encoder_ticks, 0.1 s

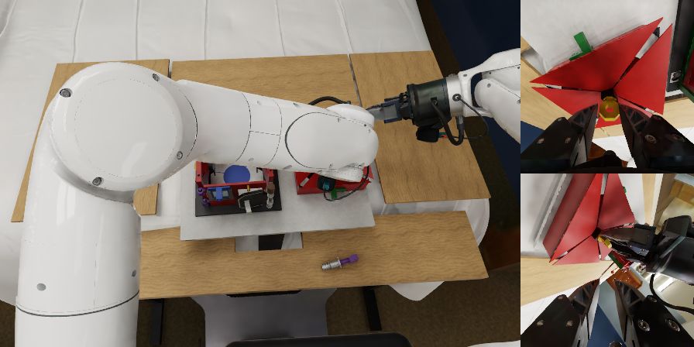R joints 18 -31 -38 -73 -83 -32 -60, 493 -192 183, 14 85 -51, -65 47 60, 21. L joints -27 -95 34 -90 8 -6 -44, 452 -136 107, 46 -16 -87, 32 95 -1, 32. Camera 89 34 735, 44 -2 -90, -4 -100 0
2257,1693,1612,1216,1108,1679,1369,21,1742,971,2440,1018,2145,1985,1547,32

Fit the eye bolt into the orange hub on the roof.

2257,1693,1612,1216,1108,1679,1369,21,1762,916,2412,1069,2041,2102,1438,0
